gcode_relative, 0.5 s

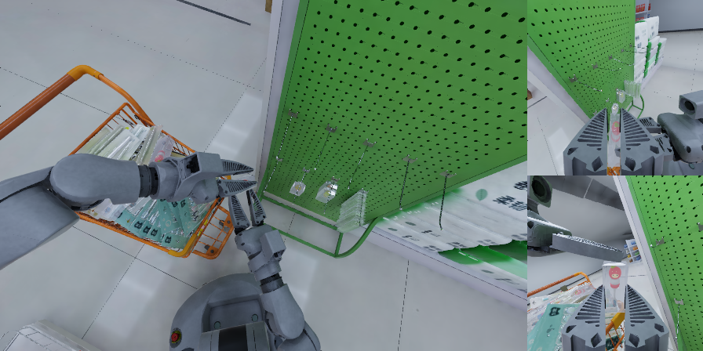R 557 -73 848, 98 20 -1, 19 -92 -36, 46. L 566 -100 922, 20 -78 -60, -98 -13 -16, 28. Base. Camera 342 -63 1431, 40 -13 -91, -15 -99 8

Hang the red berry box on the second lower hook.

T1 G91 G1 X0.4 Y-4.6 Z-2.3 A-0.1 B0.1 C-0.4 S0.0
T2 G91 G1 X1.9 Y16.4 Z8.8 A0.4 B-0.5 C0.5 S30.2
